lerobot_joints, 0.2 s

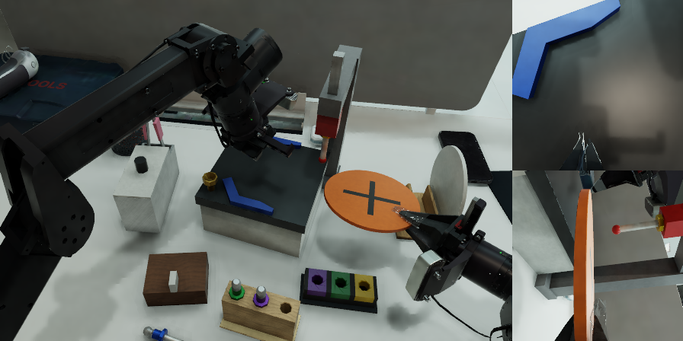R joints -10 102 35 63 -66 -86, 392 -216 134, 56 83 -6, 16 -4 99, 6. L joints -30 138 148 -76 -2 -1, 479 34 143, 32 -17 -93, -47 -88 -1, 0. Camera -26 -71 606, 70 15 -70, 20 -98 0
{"right_j1.pos": -9.8, "right_j2.pos": 102.1, "right_j3.pos": 34.9, "right_j4.pos": 62.7, "right_j5.pos": -65.9, "right_j6.pos": -86.4, "right_grip.pos": 7, "left_j1.pos": -30.3, "left_j2.pos": 138.1, "left_j3.pos": 148.2, "left_j4.pos": -76.2, "left_j5.pos": -1.9, "left_j6.pos": -0.9, "left_grip.pos": 0}

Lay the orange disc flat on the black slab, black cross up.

{"right_j1.pos": -10.1, "right_j2.pos": 102.5, "right_j3.pos": 36.0, "right_j4.pos": 60.1, "right_j5.pos": -69.6, "right_j6.pos": -94.0, "right_grip.pos": 0, "left_j1.pos": -30.3, "left_j2.pos": 138.1, "left_j3.pos": 148.2, "left_j4.pos": -76.2, "left_j5.pos": -1.9, "left_j6.pos": -0.9, "left_grip.pos": 0}
